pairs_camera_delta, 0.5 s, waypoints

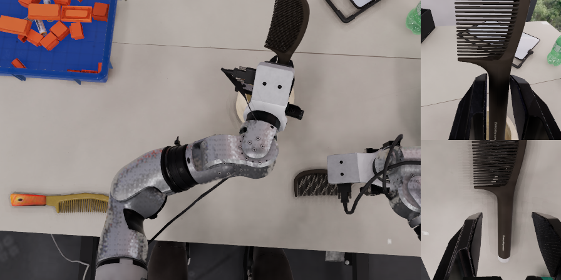R 284 67 786, 0 21 98, 0 -98 21, 45. L 111 -117 657, 32 -80 51, 95 29 -15, 19. Camera 835, 0 -20 -98

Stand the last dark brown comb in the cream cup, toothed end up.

R: position x=+0 y=+0 z=+0 rotation rx=+0.1 ry=+0.0 rz=+0.1 grip=+1 | L: position x=-6 y=+13 z=+52 rotation rx=-12.2 ry=-4.1 rz=+2.2 grip=-19
